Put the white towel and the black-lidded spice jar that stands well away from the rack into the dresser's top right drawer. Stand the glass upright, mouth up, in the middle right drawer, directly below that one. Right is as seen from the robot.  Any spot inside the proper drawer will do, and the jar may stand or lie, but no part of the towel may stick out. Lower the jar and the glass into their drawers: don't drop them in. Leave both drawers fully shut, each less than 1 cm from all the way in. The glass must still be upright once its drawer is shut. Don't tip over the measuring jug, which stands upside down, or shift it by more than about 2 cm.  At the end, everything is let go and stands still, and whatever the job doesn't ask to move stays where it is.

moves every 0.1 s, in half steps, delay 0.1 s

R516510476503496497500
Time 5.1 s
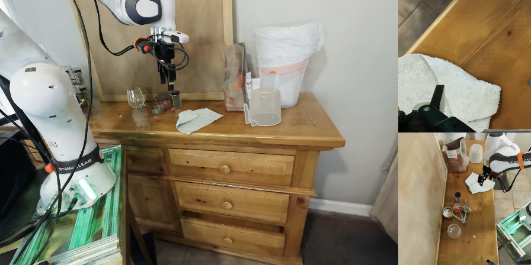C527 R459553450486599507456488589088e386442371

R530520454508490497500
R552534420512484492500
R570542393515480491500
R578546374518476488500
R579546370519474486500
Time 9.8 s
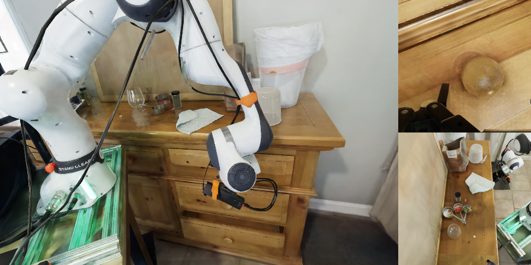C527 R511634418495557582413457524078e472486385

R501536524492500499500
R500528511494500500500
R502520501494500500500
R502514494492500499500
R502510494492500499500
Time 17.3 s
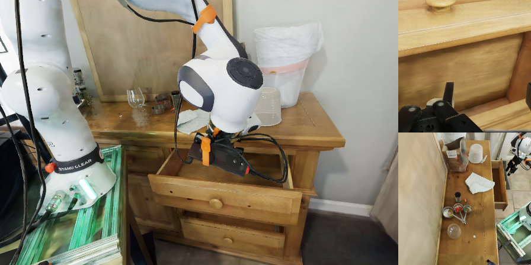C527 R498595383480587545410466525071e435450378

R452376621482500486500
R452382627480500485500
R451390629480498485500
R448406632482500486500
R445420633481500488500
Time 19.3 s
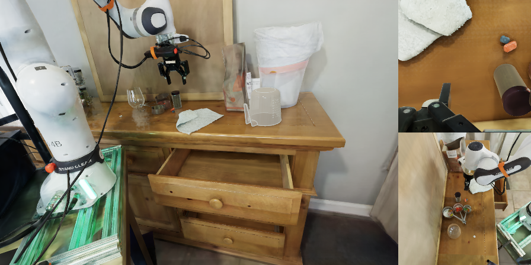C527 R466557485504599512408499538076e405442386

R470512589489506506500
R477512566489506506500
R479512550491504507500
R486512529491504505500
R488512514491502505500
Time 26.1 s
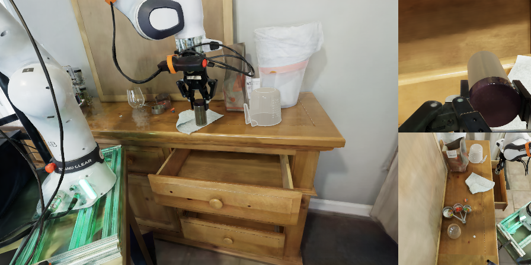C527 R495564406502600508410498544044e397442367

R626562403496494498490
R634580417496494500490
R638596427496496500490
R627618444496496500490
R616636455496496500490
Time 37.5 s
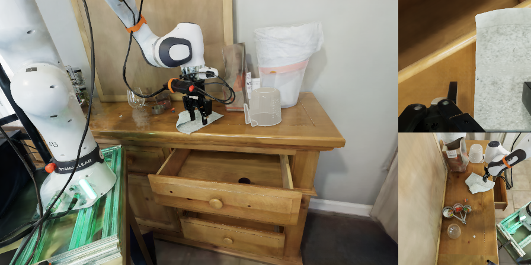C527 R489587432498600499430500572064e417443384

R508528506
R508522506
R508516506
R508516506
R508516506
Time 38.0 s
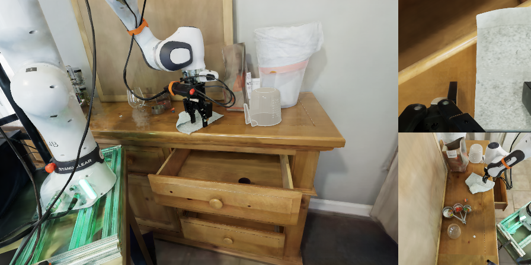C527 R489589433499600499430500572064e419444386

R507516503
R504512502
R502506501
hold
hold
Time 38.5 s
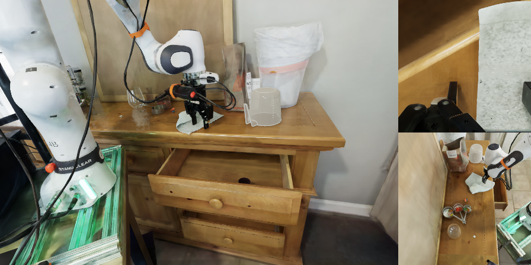C527 R490591433500600500430500572064e420445387

hold
R500498500500500500460
R500498500500500500460
R500498500500500500460
R500502496499500502460
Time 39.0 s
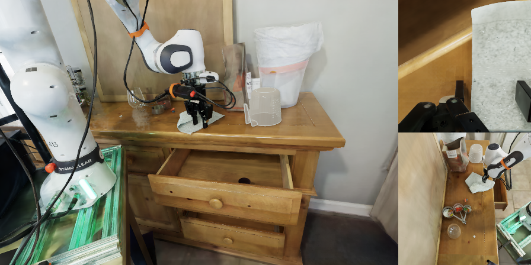C527 R490590434501600500430500572044e420444386

R501504492499500502460
R496506494499500502466
R493506497499498502475
R489508500498498504484
R482478508498498504492
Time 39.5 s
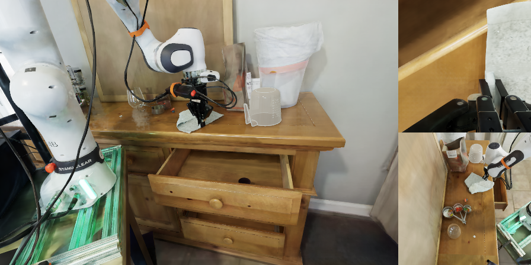C527 R491590433501600501431500573009e419444386

R479446515499498502492
R469402522499498502492
R464360529
R463332526498506506492
R461322521496512509492
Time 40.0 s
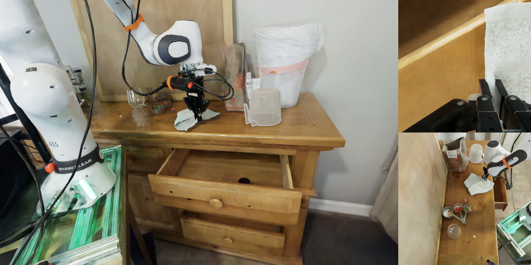C527 R488579436500600499430501571009e412443382

R459332511490522520492
R459346505487530527492
R462360502483536532492
R467368502481538535492
R473382491480538537492
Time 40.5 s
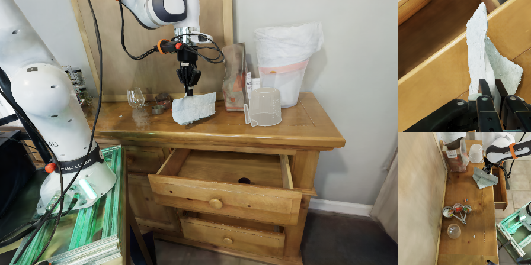C527 R481555436488599491441500581009e402441376

R481392483480540537492
R493414469486544533492
R502430460492548529492
R508446445498552525492
R508456432502554522492
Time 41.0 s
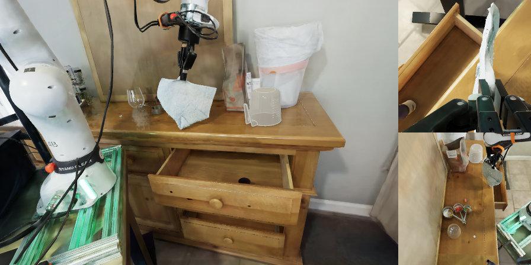C527 R479539427466593486466502594009e404441377

R511464420503556519492
R512470414504556517492
R512474414505556515492
R510474413505554515492
R506476422505550513492
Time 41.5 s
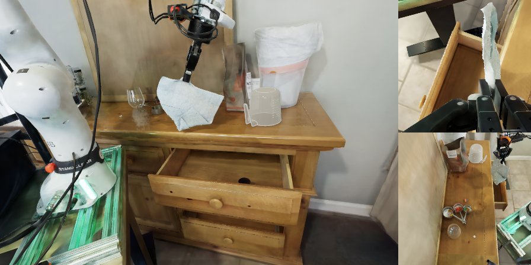C527 R484538409456590499500501600009e406441374

R502476432506544511492
R500478448506538511492
R497478460505532509492
R495478474505526509492
R493480484506520507492
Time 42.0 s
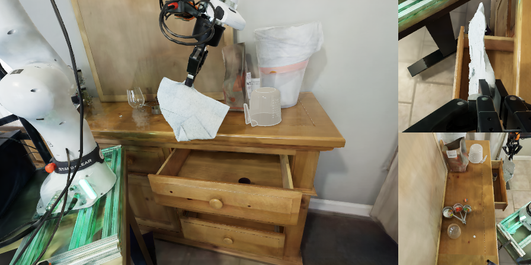C527 R487537395454588509523502597009e406441372

R493480497506514507492
R491480505507508505492
R491480511507506505492
R490480513507504505492
R490480513507504505492
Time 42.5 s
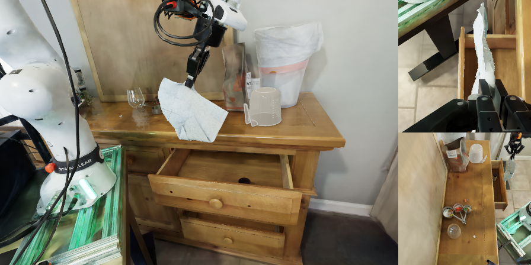C527 R487537394453588511527502596009e406441372

R491480511507504505492
R494482508506504502492
R498484504
R499486502
R500490500
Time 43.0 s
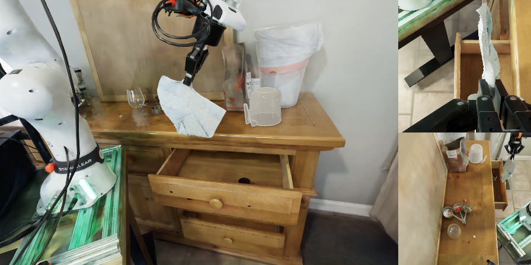C527 R486535395452586515528500596009e406441372

R498494499
hold
hold
hold
R498504499
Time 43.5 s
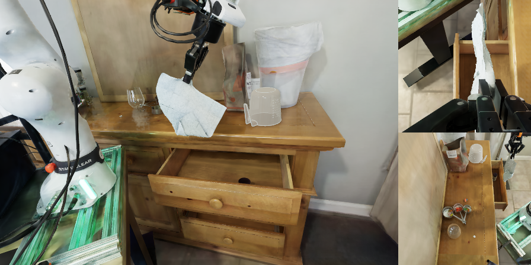C527 R486534395452587515529499596009e405441371

R498504499
R498504499
R498504499
R498504499
hold
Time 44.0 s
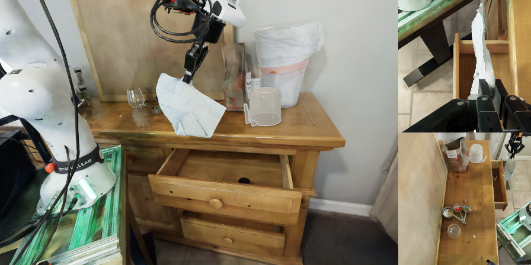C527 R486534395452587515529499596009e405441371

hold
hold
hold
hold
hold
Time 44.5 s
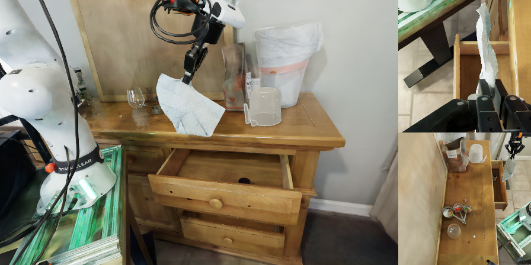C527 R485535395452586515529499596009e405441371

hold
hold
hold
hold
hold
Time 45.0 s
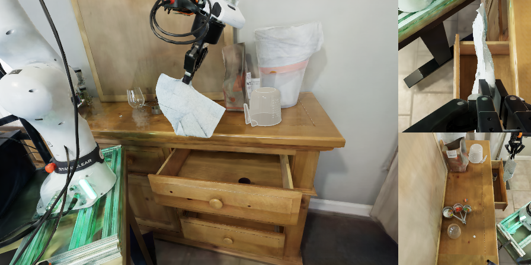C527 R485535395452586515529499596009e405441371

hold
hold
hold
hold
hold
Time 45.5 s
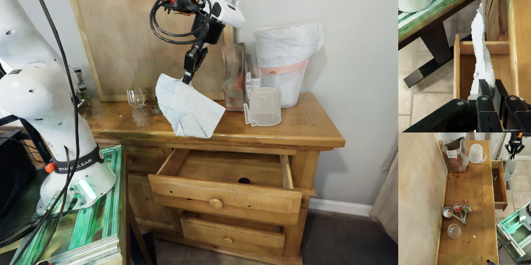C527 R485535395452586515529499596009e405441371

hold
hold
hold
hold
hold
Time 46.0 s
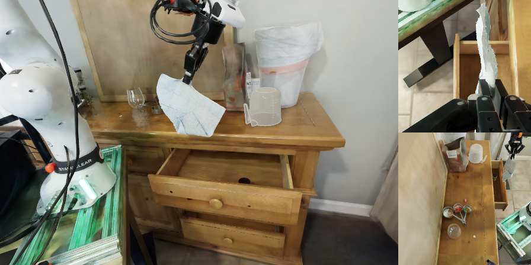C527 R485535395452587515529499596009e405441371

hold
hold
hold
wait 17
R503530508
R505560515
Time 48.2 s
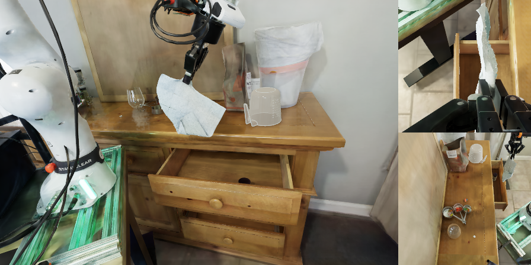C527 R486535395453587515529499596009e406441372

R507602525
R509632532
R512648539
R512654544501500507492
R515648547514500502492
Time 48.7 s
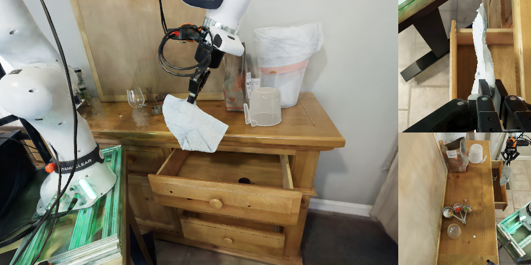C527 R487553398455588513529501596009e411442374

R516640550524498495492
R515630547532500491492
R515622543535500488492
R513610538535500488492
R514600529532500490492
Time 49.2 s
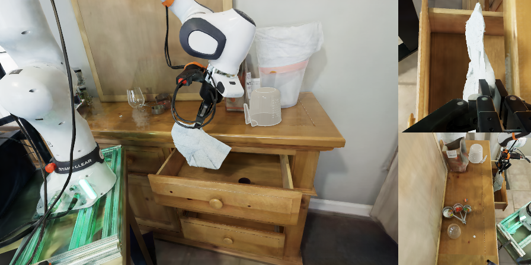C527 R489580407460588527528483595009e424445378

R511586520523500492492
R512576513517500496492
R510570508510500497492
R508566506507500499492
R507568505
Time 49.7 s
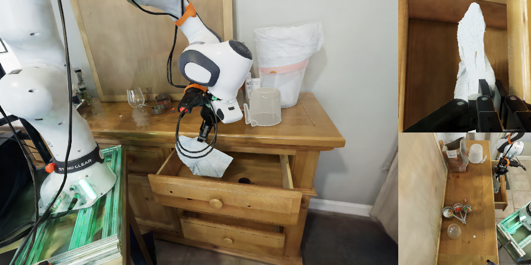C527 R489594409464587535527474593009e433448381

R507568505
R503564493
R501560481505502498492
R497550464506504496492
R492540451508504492492
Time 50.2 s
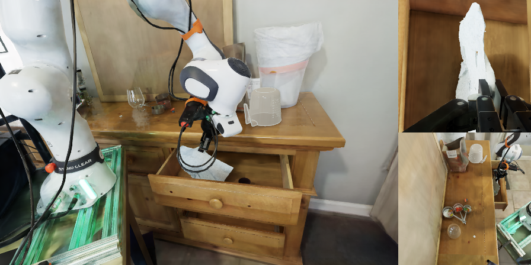C527 R489603406465587535527473593009e439451382

R487532443506504492492
R486528438506504490492
R485528437504504491492
R484528439504504491492
R484528439501504492492
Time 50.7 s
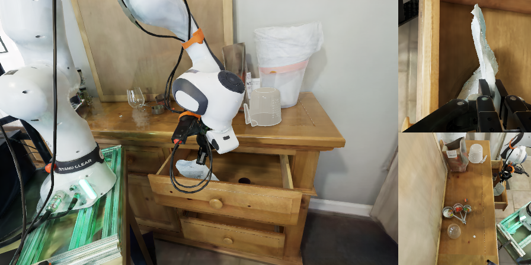C527 R486608396470588537527471592009e440452379

R484528439501502492492
R486530449500502494492
R491532458502502494492
R501534487
R510534513
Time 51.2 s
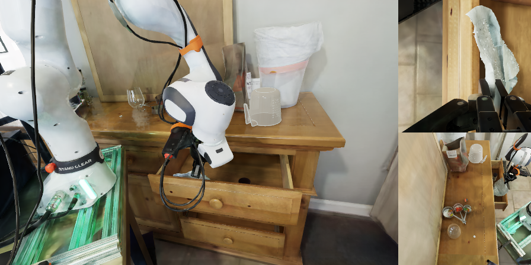C527 R483612386475589537527470591009e441453377

R515536532
R519536543
R524540547
R527544546
R526550543
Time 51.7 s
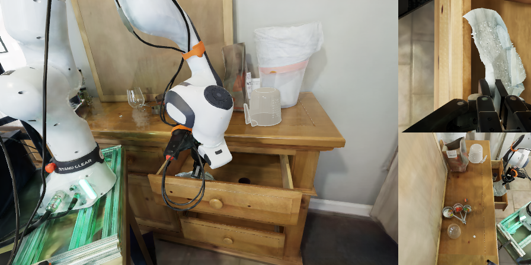C527 R483616391475589537527469591009e444455378

R525556538
R523558538
R524560536
R525558538499502493492
R526556541497504486492
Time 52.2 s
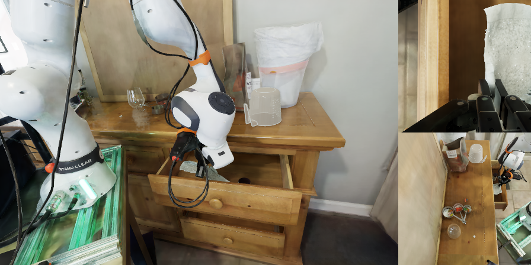C527 R485622398476590537527469591009e450459382

R523548540496506483492
R518542535497504486492
R512532522497502490492
R510524513
R508518506
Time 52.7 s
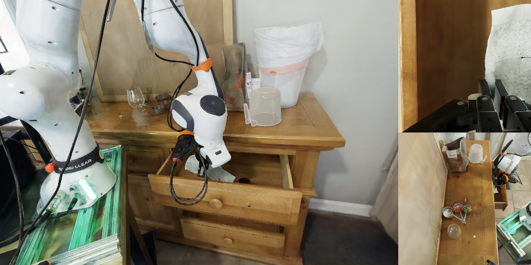C527 R488628404485592535527469591009e453462384

R509516504
R509516504
R508516506
R507516505
R506514502
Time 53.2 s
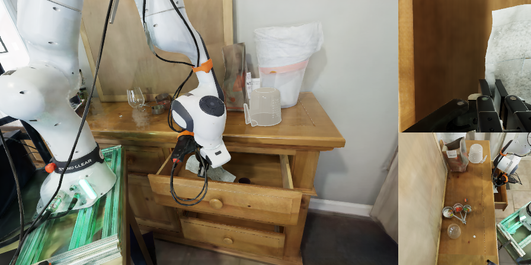C527 R489628404485592536527469591009e454463385

R504510500
R503504497
hold
R501496498
R498494499
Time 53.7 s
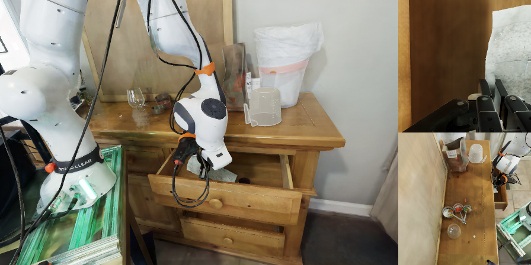C527 R489630404485592535527469591009e456465386

R497494501
R497494501
R497494501
R497494501
R497494501
R497494501
R497494501500500500522
R497494501500500500522
R497494501502500501522
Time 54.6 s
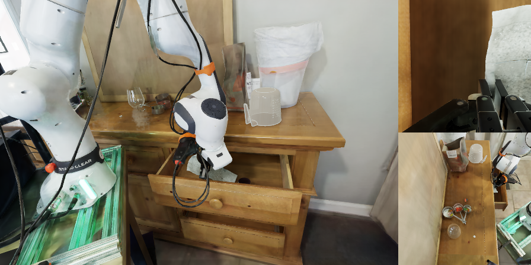C527 R489630404485592535527469591012e456464386

R497494501502500501519
R496496500502502501510
R496498500
R499472487502500505500
R502446473503498508500
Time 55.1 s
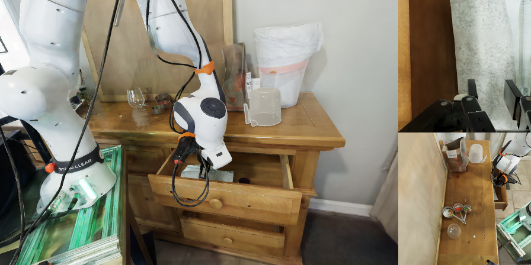C527 R489629404485592536527469591031e453463385

R509410452503496514500
R512382438504496517500
R514392439505512526500
R513414443504528532500
R512450451502544538500
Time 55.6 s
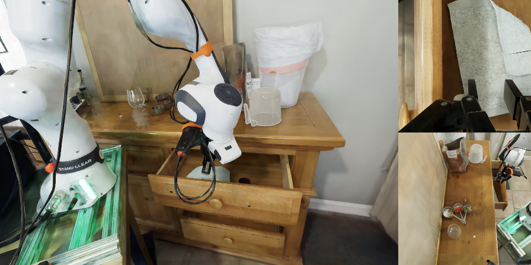C527 R492612394477589540532468589031e447456380

R516478455500554543500
R521498455498558547500
R524508452497560549500
R528518449497562550500
R530524448498562551500
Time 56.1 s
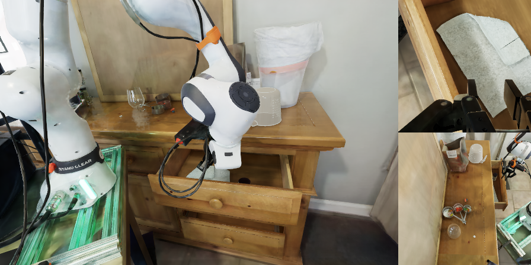C527 R493606387472581551569480570031e446456375

R532528448498564551500
R536528450499564549500
R536528450499564549500
R536528450501564550500
R536526450500566552500
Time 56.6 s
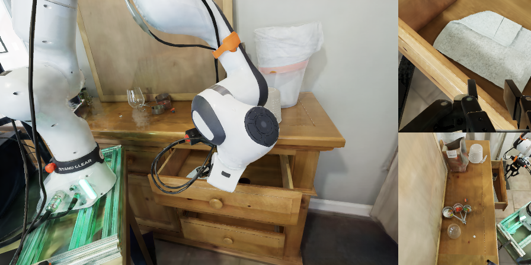C527 R496607380473574562592500540031e452461371

R534528449500566552500
R532528448501564550500
R531528450502562548500
R527526455501556546500
R526526459502550542500
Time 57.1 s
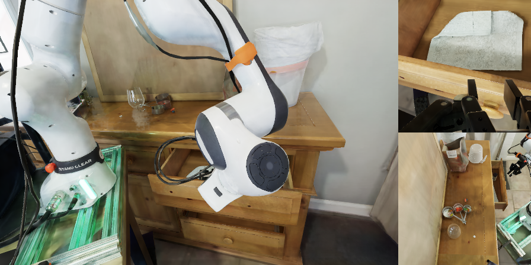C527 R501608371483566573596528498031e458466366

R523524466502542538500
R519524469502536533500
R517524475502528527500
R513524479502522522500
R509522484501514518500
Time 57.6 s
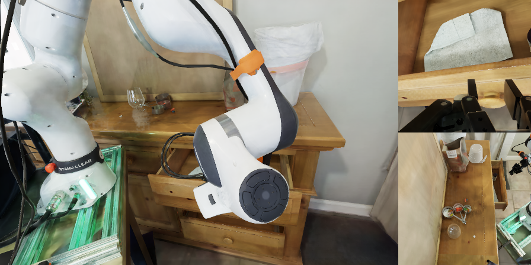C527 R504608368489563577589541479031e460469364

R507522488501508513500
R506522490500504511500
R506522490501502509500
R506522490501502509500
R504520491501502507500
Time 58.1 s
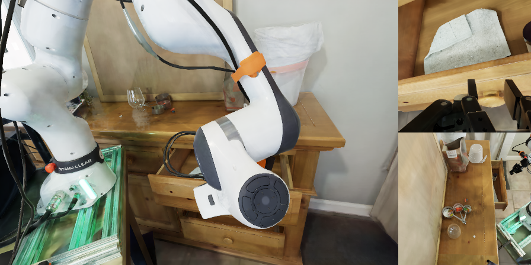C527 R505609367489563577586545475031e461470363

R501516492
R502510496
hold
R503496503
R500494504
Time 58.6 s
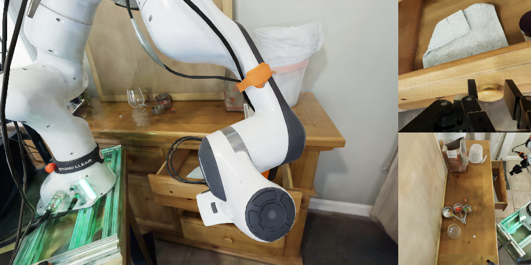C527 R505612365488562578584547475031e463473362

R499492502
R497494501
R497494501
R497494501
R497494501
R497494501
R497494501
R496496500
R495496502
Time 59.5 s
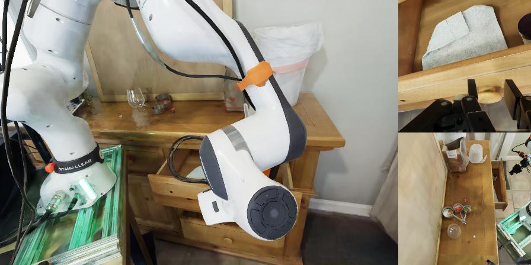C527 R506611366489562578585547475031e463473362

R493498501
R495500502
hold
hold
hold
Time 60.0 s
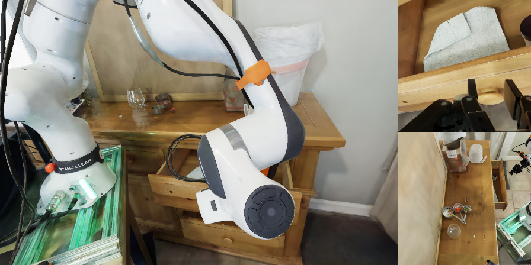C527 R505611366489562578585547475031e462472362

hold
R499502497
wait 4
R509530495507504499493
R516560493513508499493
R525592493523512497488
R532620491530516495494
R533624494532514496490
